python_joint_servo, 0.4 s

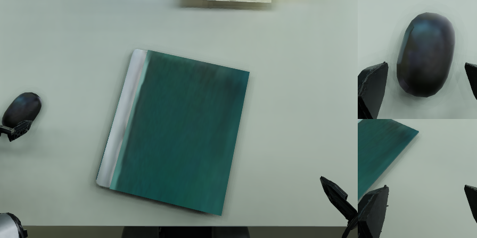R joints 21 -39 -69 -47 28 74 74, 165 -274 182, 72 36 -60, 39 -92 -9, 80. L joints -25 62 10 41 -4 32 -61, 288 392 36, 54 -18 -82, -29 -96 2, 80. Camera 144 10 702, 21 0 -98, 1 -100 0
right.servo_j([0.371, -0.673, -1.205, -0.823, 0.481, 1.297, 1.285])
right.gripper.move(0.080)
left.servo_j([-0.442, 1.088, 0.180, 0.711, -0.072, 0.551, -1.065])
left.gripper.move(0.080)

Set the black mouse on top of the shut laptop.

left.servo_j([-0.496, 1.056, 0.149, 0.779, -0.049, 0.512, -1.048])
